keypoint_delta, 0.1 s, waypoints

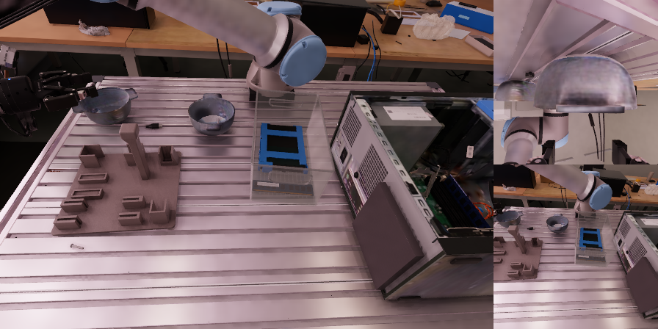R -364 360 591, 85 7 52, -52 0 86, 66. Camera 466, 4 73 68, 100 -5 0

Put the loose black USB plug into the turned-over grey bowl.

R510478503483525519517523469
